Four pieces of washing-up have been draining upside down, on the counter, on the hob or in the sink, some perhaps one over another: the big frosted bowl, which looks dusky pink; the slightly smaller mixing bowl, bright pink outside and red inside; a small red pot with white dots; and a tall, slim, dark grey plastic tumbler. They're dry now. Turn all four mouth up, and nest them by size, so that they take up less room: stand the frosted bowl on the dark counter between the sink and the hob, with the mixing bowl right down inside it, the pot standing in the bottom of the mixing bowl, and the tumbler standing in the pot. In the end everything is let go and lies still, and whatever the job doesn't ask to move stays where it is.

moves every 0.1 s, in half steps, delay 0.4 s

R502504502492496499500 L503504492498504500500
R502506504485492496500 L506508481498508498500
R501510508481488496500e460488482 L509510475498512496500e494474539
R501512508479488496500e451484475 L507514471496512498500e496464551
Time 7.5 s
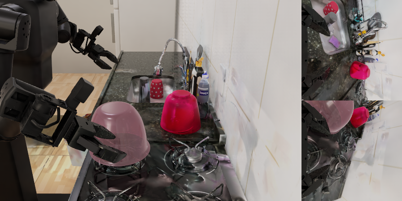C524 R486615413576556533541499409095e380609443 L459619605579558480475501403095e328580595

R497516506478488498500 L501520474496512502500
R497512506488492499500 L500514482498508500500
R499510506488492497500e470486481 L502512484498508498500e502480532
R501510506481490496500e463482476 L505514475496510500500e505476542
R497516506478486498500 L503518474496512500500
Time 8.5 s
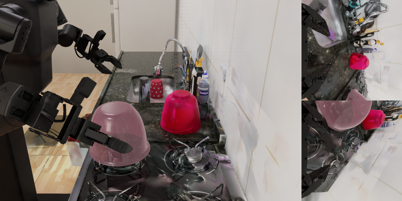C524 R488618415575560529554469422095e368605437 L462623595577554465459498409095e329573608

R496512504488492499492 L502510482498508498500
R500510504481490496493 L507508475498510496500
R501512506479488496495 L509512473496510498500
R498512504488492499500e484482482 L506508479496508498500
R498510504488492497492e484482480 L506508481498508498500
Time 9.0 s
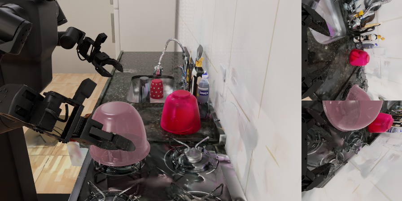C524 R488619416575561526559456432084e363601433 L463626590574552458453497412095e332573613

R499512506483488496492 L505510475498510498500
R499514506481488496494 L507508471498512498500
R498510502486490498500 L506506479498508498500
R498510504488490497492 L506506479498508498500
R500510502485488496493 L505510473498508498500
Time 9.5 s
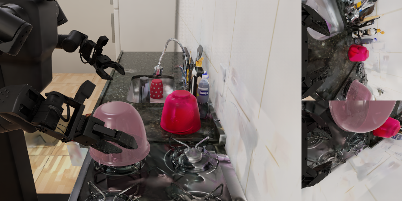C524 R489620418576561523562444445075e360598430 L465628584572550451446496416095e335575616

R498512504483488496494 L507508471498510498500
R498510502486490498500 L505506475498508498500
R499510506488490497492 L505506475498508498500
R500508504485488496492 L505508471498508498500
R498510504485486496494 L505506471498510496500
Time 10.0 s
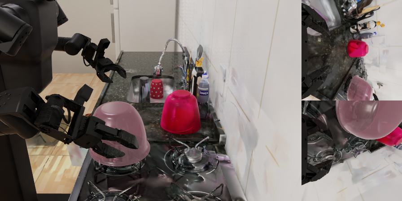C524 R490622419576560523564434460065e358596427 L466630578568548445439495421095e338577618

R498510502487488495500 L503506474498508498500
R498510502487488495492 L503508475498508498500
R498510502487488495493 L505506471498508498500
R498510502485488496494 L505506471498508498500
R498508502487488495500 L505504473498508498500
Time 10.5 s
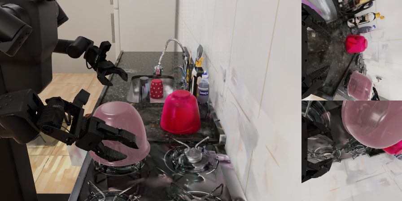C524 R490623420577559523564427476057e357593424 L467631572565545439433495426095e342580621

R498508504489486495492 L503506472498508498500
R498508500487486495493 L503506470500508498500
R498508500485486496495 L503506470498508498500
R498506500487488495500 L503504472498508496500
R498506500489488495492 L501504472500508498500
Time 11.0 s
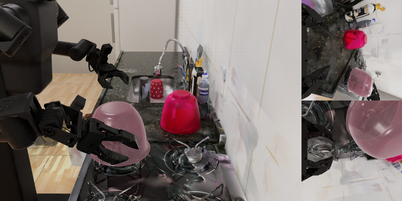C524 R490625421578558525561421492049e357591421 L468633565561543434428495431095e346582622

R498506500487486495492 L501504470500506498500
R498506500487486495494 L503504470498506498500
R498504500489486493500 L503504470498508498500
R498506498489486495492 L503504472500508498500
R498506498489486495492 L501502470498506498500
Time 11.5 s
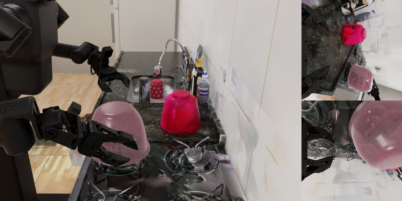C524 R490626423577557529557418508040e358588418 L468634558557542429424496436095e350585623

R498502500489486493494 L501502470498506498500
R498504500489486495500 L501504470500506496500
R498504500489486495492 L503502470500506496500
R500502498489484493492 L501504470498506498500
R500500498489484493494 L501502470500506498500
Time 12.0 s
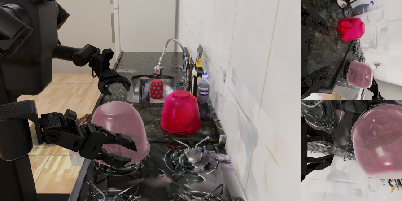C524 R490627424576555534550416524030e360585413 L469635550554540426420496440095e354587623

R502500498489486495500 L501502470500506498500
R502500500489486495492 L501500470498506498500
R500500500489484493493 L501502470498506498500
R500500502491484493495 L499502470500506498500
R500500500491486495500 L498500468500506498500
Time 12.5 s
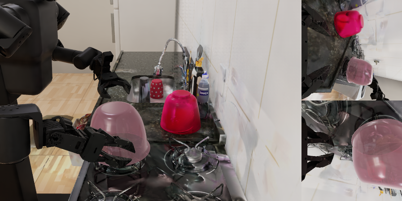C524 R489628424574554540541417538022e362583410 L469636543551538423417498444095e357590622

R500500500491486495493 L500500468500506498500
R500500502491484495494 L501500470498506498500
R500500502491484495500 L501500470498504498500
R500500500491484495500 L501502470500504498500
R498500500491484495492 L498500468500504498500
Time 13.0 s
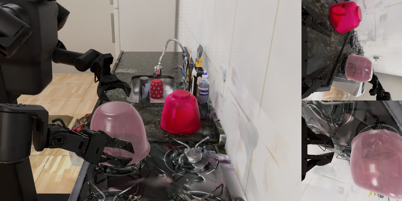C524 R488628425571554545530419550014e366580406 L468637536547537420414499449095e360593622

R498500500491484495492 L500500468498504498500
R498500502491484495500 L498500468498506498500
R500500502491484495500 L499500470
R500500502491484495500 L498498468500504498500
R498500502491484495500 L498498468500504496500
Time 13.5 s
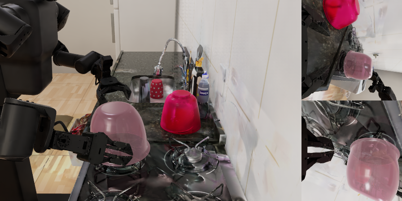C524 R488629426567554551518421559002e370577403 L468637528544536418412500453095e364596620

R498500502493484495500 L500496468498504496500
R498500500493484495500 L498498468498504498500
R496500500491484495500 L498498468
R496500502491484495500 L498500468500504498500
R498500502491482495500 L498498468
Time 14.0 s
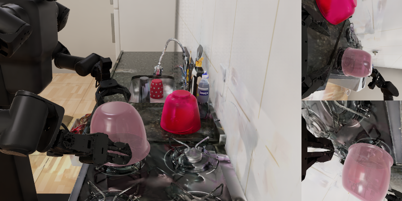C524 R487629426561554557504425566000e373574400 L468637521542535416410502456095e366599617

R496500502492482497500 L498498468500504498500
R498500500491484495500 L498498468500504498500
R498500500493484495500 L498498468498504498500
R496502502496490498500e508500499 L498498480e504508485
R498502498494492499500 L498498480500502498500
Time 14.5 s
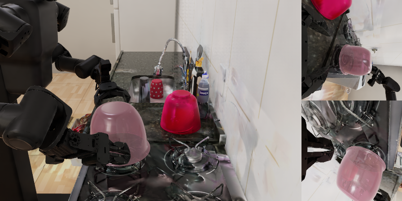C524 R486629427555556563490430571000e377570397 L467637513539535415409503459095e369602614

R500496502495486494500 L499500474500504498500
R498498502493484495500 L498498468
R500500500494492497500e506496497 L500498482e507506491
R498500502496490496500 L498498480500502498500
R496498504495486494500 L499500474500504498500
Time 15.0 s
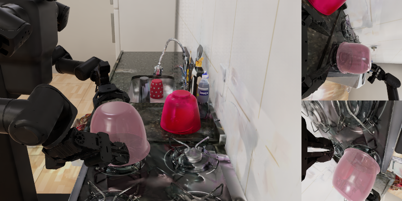C524 R485629427549557566479434573000e379567395 L466637507538534414408504462095e371604611

R498500500491484495500 L497498468
R498500500494490499500e506500499 L498498480e507506489
R496502500494490499500 L498498478500504498500
R499496506495488492500 L499500474
R498500504493486493500 L499498470500504498500
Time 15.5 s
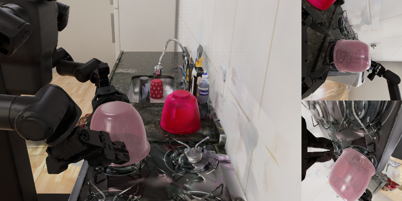C524 R485628427544559568468439573000e382564394 L466638501536533413407505464095e373606609

R496502500496492498500e506496497 L500498482e505506489
R496502500496492498500 L500498484
R500498502496492496500 L498500484
R498500502496490496500 L498500480498502498500
R498500502496490496500 L500500480
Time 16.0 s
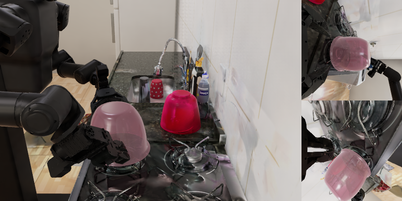C524 R484629428539561569458445572000e383563393 L465637496534533412406506466095e376608606

R498502500496492496500 L502500482500502500500
R498500500496492496500 L500500482
R496502502496494500500e502504502 L501500488e508504495
R496502502496494500500 L499500488500502498500
R500496504498494496500 L501500488
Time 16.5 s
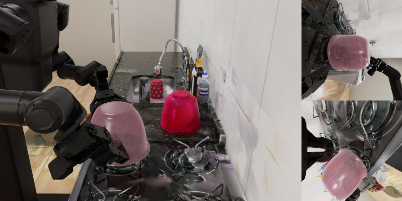C524 R483629428535562570451449570000e384562393 L465638492533533411406507467095e377609604

R500498502498494496500 L501502488
R498500502498494498500 L501500488
L499498490
R498504502 L501500492
R498504504498498498500 L503502492
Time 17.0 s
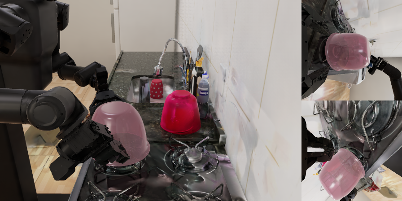C524 R483629428532564570446452569000e385561393 L465638489532533411405508469095e378610602

R499506508 L503504492
R497506508 L501502492
R495506509500498500500 L501502492
R495506509 L503502492
R497508508500498498500 L503502492
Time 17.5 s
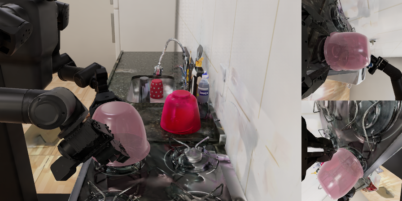C524 R482629429531565570444453568000e385561393 L465639487532533411405508469095e379610601

R497508508 L503502492
R495508509498498500500 L503502492
R496504504 L501500494
R496502502 L502498496
hold
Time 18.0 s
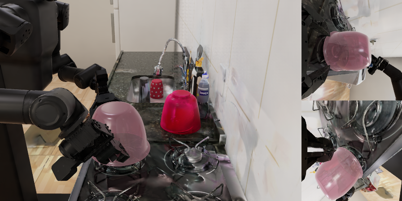C524 R482630431531565570442454568000e385562393 L466640486532533411405508469095e379611600

hold
hold
hold
hold
hold
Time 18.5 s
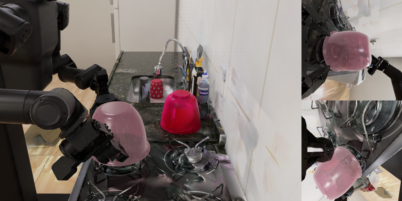C524 R481631432530565570442455568000e385561393 L466640485532533411405508469095e380611599

R495504507497500512500 L501502488497502508500
R491508513494500523500 L502506478494502515500
R499500512494498517500 L504504481495502513500
R502494514496498504500 L506502481
R500494518 L510498477
R493496525 L506496477e520502498
R489500527 L502496486e519500506
R492500519 L499500494500500498500
R488498523506496503500 L495494492498502498500
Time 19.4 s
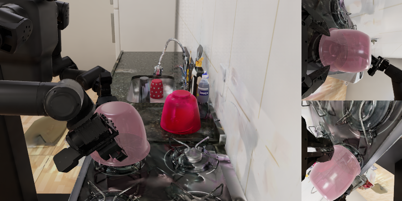C524 R480632435522571567447451569000e390558392 L467641480528532410405499470095e383612595

R483496530511496505500 L493488489496502498500
R482496534511496505500 L493484489
R481492532511496505500 L493480489e513498511
R481486532511494505500 L493474489e515498512
R490472535510494503500 L501460492496504498500
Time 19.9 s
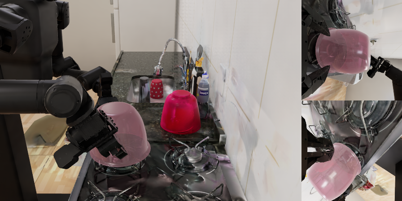C524 R479632437523572566447453570000e389559392 L468640478529532410405500469096e386613595

R498458538508496503500 L509446493494502499500
R502456540508496501500 L513444494494502497500
R502460538510494501500 L511446495494502497500
R494474535510494503500e510484497 L505460491494502497500
R487486532508494503500e504488498 L499470488494502497500
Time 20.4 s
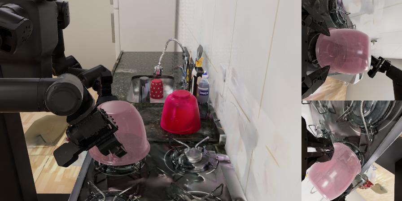C524 R479630437522572566448451570000e390558392 L468639479529533410405499469096e388612597

R483494530508494503500 L494476487496504498500e508500503
R483496530508496503500 L494476487496504498500e508500503
R483496530508496503500 L494476487494502497500
R483494530510496503500 L493476487494502497500
R483494532511496505500 L493480489
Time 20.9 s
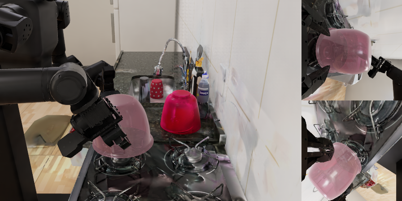C524 R482625438523572566447452570000e392555391 L471634480529533410405499469096e389612597

R483494532511494505500 L493480489
R483494532510494503500 L493480489
R483494532510496503500 L493478487
R483494530508496503500 L493478487
R483494530508494503500 L493480487
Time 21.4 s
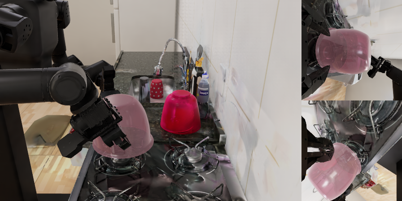C524 R482625438523572566447452570000e392555391 L471634480529532410405500469096e390612597

R483494532510494503500 L493480487
R483494532510494503500 L493480487
R483494530508496503500 L493480487
R483494530508496503500 L493480487
R483494532510496503500 L493480487
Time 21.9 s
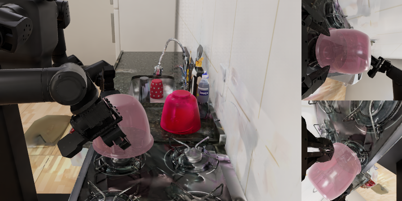C524 R482625438523572566447452570000e392555391 L471634480529532410405500469096e390612597

R483494532510494503500 L493480487
R483494532511494505500 L493480487
R483494530509496505500 L493480487
R483492530510496503500 L493480487
R483492532510494503500 L493480489
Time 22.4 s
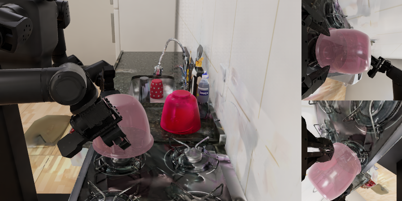C524 R482625438523572566447452570000e392555391 L471634480529532410405500469096e390612597

R483496532508494503500 L493480489
R483494530508496503500 L493480487
R483494530510496503500 L493478487
R483494530510496503500 L493478487
R483494530508494503500 L493478487
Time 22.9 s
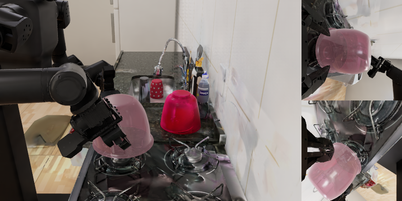C524 R482625438523572566447452570000e392555391 L471634480529532410405500469096e390612597

R483494530508494503500 L493478487
R483494530508494503500 L494478487
R483486528510494503500 L495470489497502490500
R485476526510494501500 L497460490500502480500
R487464530510496499500 L502444496502502468500
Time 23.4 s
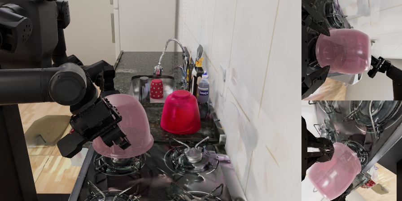C524 R482625438523572566447452570000e392555391 L471634480529532410405500469096e390612598

R488458536508496499500 L506438501506504461500
R495456543510496499500 L511436509506504461500
R499456546510496497500 L513436513504504461500
R499458550508494497500 L514442517502506460500
R498462553510494497500 L512448521502506460500
R494470551510494497500 L508462519502504466500
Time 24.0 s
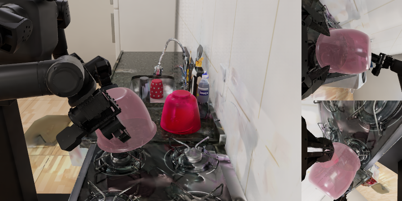C524 R482618440524570567446452569000e391555391 L473627482536531412408524470096e391610602

R491476549508494497500 L504468516503504472500
R489478547508496499500 L502470514501504474500
R487480548510496499500 L500470514501506472500
R483482550510494497500 L498474518503506470500
R483484546510494499500 L498478514501506476500
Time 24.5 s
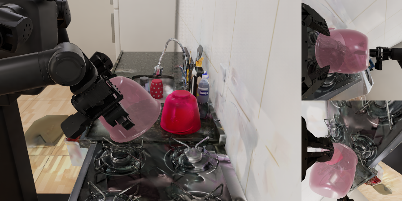C524 R485611446527568568444454569000e392555391 L478617488543522413420554474096e394606611

R481486548510494501500e496502500 L496482515501506476500
R481486550510494499500 L496480519503506472500
R479488549508494499500 L496482517501506476500
R481488550508494499500 L496482519501508476500
R480488553510494499500 L494482521503508474500
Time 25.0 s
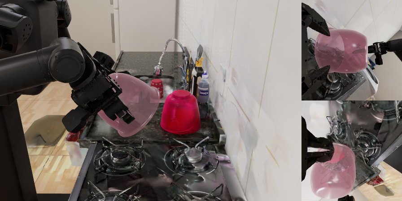C524 R485609451529567569443455568000e391557391 L479613494545514412435573479096e395602618

R481488550510494499500 L496484521503506475500e502488516
R481490550510494499500 L494486519501508476500
R482492554510494499500 L494488523501510474500
R480494553508494499500 L496490521504508477500
R479492551508494499500 L496488521506506477500
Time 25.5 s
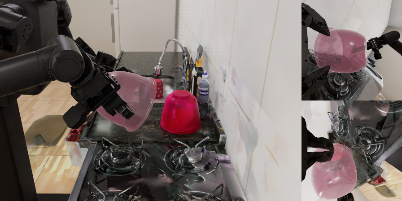C524 R484608457531565569441456568000e390559392 L479610500543507410453587485096e397597625

R480492553510494499500 L492486523505508473500
R482492552510494499500 L494488521503510475500
R482492552508494499500 L496490523504510477500
R482490554508494499500 L494488523505508475500
R481490550510494499500 L494488521505508475500
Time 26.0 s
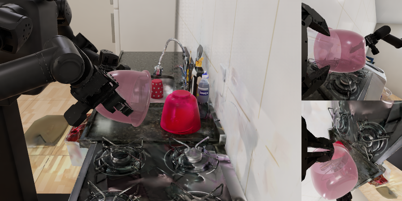C524 R483609463533564570440457567000e390562393 L478609506538502408473596491096e398593629

R481490550510494499500 L492490521506508477500
R482492554508494497500 L495490525505508475500
R482492552508494497500 L494490523506508477500
R481490550510496499500e498504502 L494490521508510477500
R482490552510496499500e500502500 L492490523507510475500
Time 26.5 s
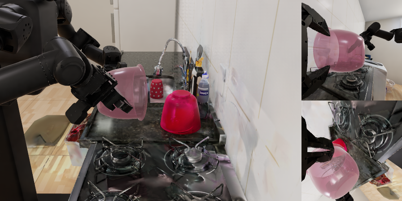C524 R483609470534562571439458567000e390565394 L477608512531500405494600498096e401588633

R477494551508494499500 L494492521508508477500
R477494551508494499500 L492494521508508479500
R482490552508494499500 L492492523509508475500
R483488550508494499500 L492490519508508477500
R485486548510494497500 L492490519508508479500e495488509
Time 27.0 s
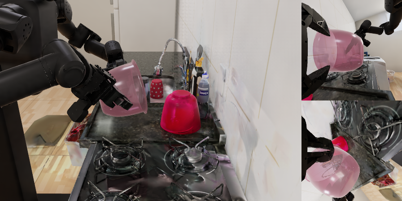C524 R482610477537560571438459567000e389567395 L476607519524500403516599504096e402583637

R486486552510494497500 L488490521511508475500
R485488548508496499500 L490492517510508479500
R485486548508496497500 L488496517510508479500
R486486552510494497500 L490496519511508475500
R485488548510494497500 L490496515510506479500
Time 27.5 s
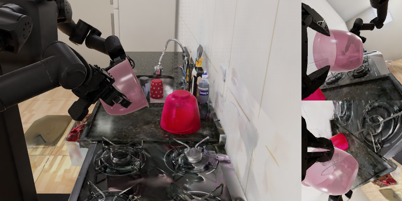C524 R481611484537559572436460566000e390569396 L475606526518505402537592511096e402578640

R487488546508494497500 L490500515510506479500
R485492550508494497500 L488504517512506477500
R487492546510494497500 L490504515510504481500
R485496546510494497500 L489508513510504481500
R485500546510496497500 L489512513510506477500
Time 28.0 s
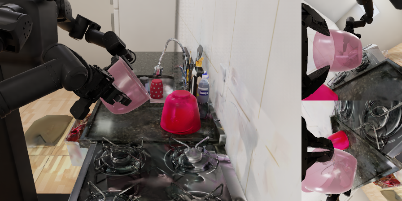C524 R481612490539557572435461566000e391572397 L474605531514511402557581517096e401572644

R485500546510496499500 L491512513510504479500
R483502546508494499500 L491514511510504479500
R485504546508494497500 L491516511510504477500
R487504546510494497500 L491516511510502479500
R485506544510494499500 L491518509510502481500
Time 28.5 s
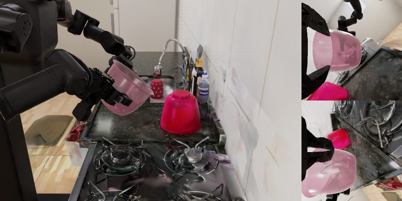C524 R481615495541555573434463565000e391577400 L473608537513519403573565522096e399567647

R484506542510494499500 L492518505508502481500
R484504540510494499500 L492514505506502481500
R482502538510494501500 L492512503504502485500
R482502536510494501500 L492512501505502487500
R484502536510494501500 L494512499504500485500
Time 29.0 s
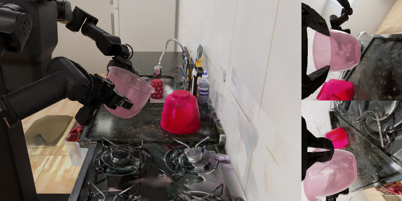C524 R482620500543553573433465565000e390581403 L473613541516526405585546527096e397563648

R482502536510494501500 L492512499505500487500
R482498534510494501500 L492510499503500490500
R482498534508494501500 L494504497503502490500
R479496532508494501500 L493502495501502492500
R481494532510494501500 L495500494499500492500
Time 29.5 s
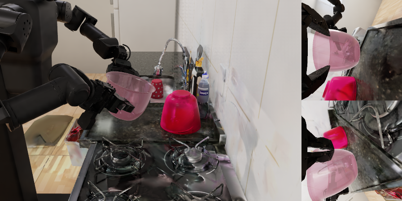C524 R483624502544552573432466565000e390584405 L473618543520529406591531529096e396562649

R481494532510494501500 L495504494501500492500
R481496532508494501500 L493504495501502492500
R481494532508492501500 L495502494499502490500
R483494532510494501500 L495502492499500490500
R485492532510494501500 L495500492499500492500
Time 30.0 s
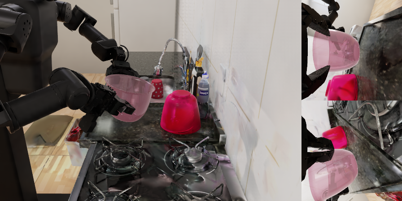C524 R484627503545551574432466565000e389585406 L473620544522531408593521530096e395561649

R481494532508494501500 L495500492501500492500
R483494532508494501500 L495500492501500492500
R481490530508494501500 L495496492
R483490530510494501500 L495496492499502492500e492510497
R483492532510494501500 L497498492500502486500e490512497
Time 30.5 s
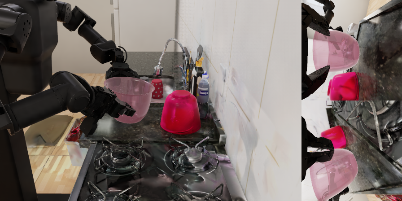C524 R484629504545550574431466565000e389587407 L473623545525532409595512530096e394562649

R485494530508494501500 L497498490500500484500
R483490530508494501500 L495494490499500490500
R481486530508494501500 L495492490
R481486530508494501500 L495490490
R481486530510494501500 L495490490
